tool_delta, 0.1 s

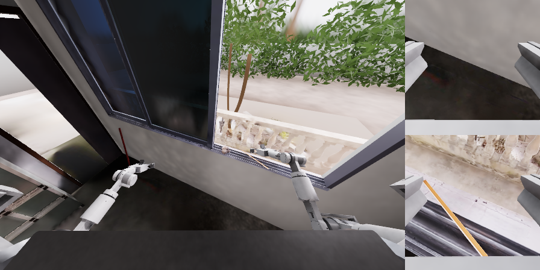R 452 728 650, 1 65 76, 100 -4 2, 74. L -465 823 570, 1 71 70, 100 0 -2, 74. Base. Camera 859, 0 65 76, 100 1 0

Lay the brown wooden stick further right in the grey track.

R500500500500500500500 L500500500 B509497510
